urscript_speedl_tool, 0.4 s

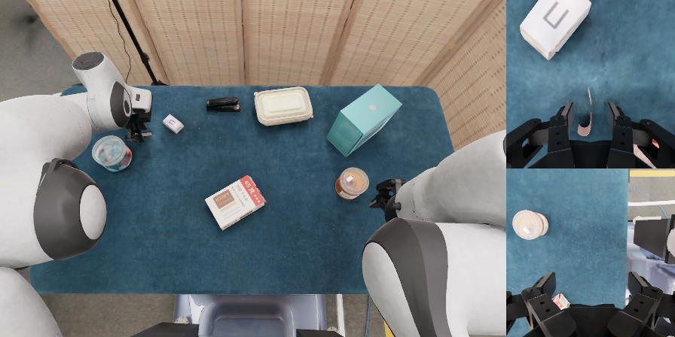R 242 533 92, 0 100 0, -3 0 -100, 85. L -370 818 463, 0 100 0, 5 0 -100, 40. Camera 843, 0 93 38, 100 0 0

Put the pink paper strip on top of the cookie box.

speedl(in_tool([0.000, 0.000, 0.000, 0.00, 0.00, 0.00]), a=5) # right
rq_move(0) # right
speedl(in_tool([-0.001, -0.002, 0.003, 0.00, 0.01, 0.01]), a=5) # left
rq_move(255) # left
